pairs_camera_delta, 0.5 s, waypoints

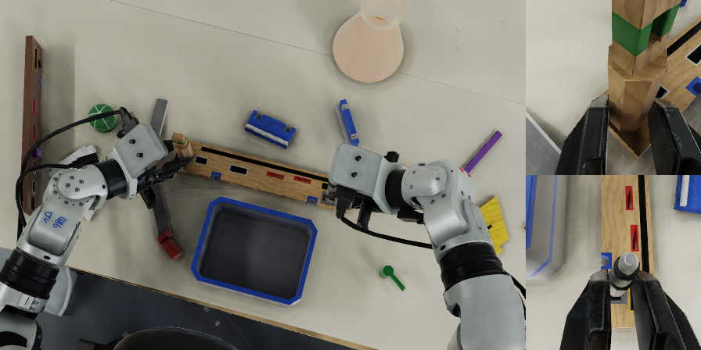R 94 20 882, -66 2 76, 27 -93 26, 12. L -113 -30 929, 75 -28 60, 50 83 -23, 21. Camera 918, 0 -25 -97

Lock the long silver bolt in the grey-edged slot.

R: position x=+0 y=+1 z=+2 rotation rx=+0.6 ry=-1.4 rz=+0.5 grip=-12 | L: position x=+0 y=+0 z=+0 rotation rx=-0.1 ry=+0.0 rz=-0.7 grip=-21
